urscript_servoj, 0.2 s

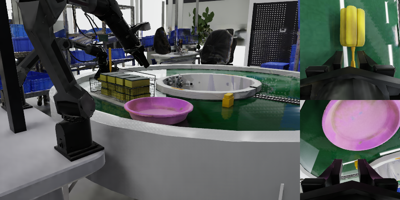R joints 20 68 -57 -23 58 50, 285 -265 223, 55 -16 -82, 33 94 4, 27. L joints 4 143 -118 39 48 62, 579 454 47, 42 51 -75, 85 6 52, 27. Camera -315 -960 327, 65 72 -25, 74 -67 0
servoj([0.3502, 1.1927, -0.9899, -0.4017, 1.0051, 0.8660]) # right
rq_move(175) # right
servoj([0.0783, 2.4927, -2.0665, 0.6748, 0.8455, 1.0905]) # left
rq_move(174) # left

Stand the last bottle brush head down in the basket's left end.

servoj([0.0711, 2.4543, -2.0469, 0.7789, 0.7940, 1.0660]) # left
rq_move(175) # left
